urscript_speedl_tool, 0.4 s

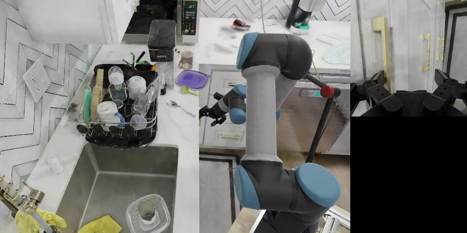R 169 981 967, -52 85 12, 85 52 -5, 85. Camera 814, 0 70 72, 100 0 0

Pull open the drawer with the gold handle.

speedl(in_tool([0.007, 0.135, -0.081, 0.00, 0.00, 0.00]), a=5)
rq_move(1)
